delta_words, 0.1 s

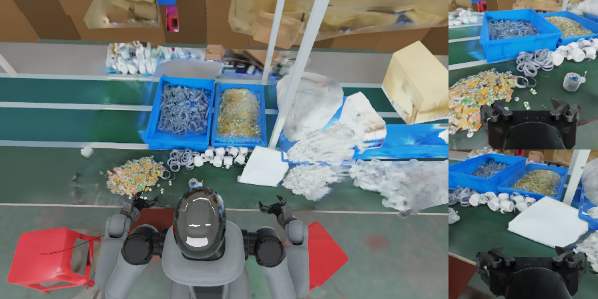R 266 1258 495, -24 60 77, 95 -2 32, 102. L -372 1269 521, 21 60 77, 96 1 -27, 92. Camera 1427, 2 84 54, 100 -2 0

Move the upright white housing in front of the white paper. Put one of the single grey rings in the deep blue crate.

R left 36 down 6 away 10 tipnear 1 ccw 5 tipright 1 close 4 L right 15 down 22 away 23 tipnear 3 tipleft 1 close 18
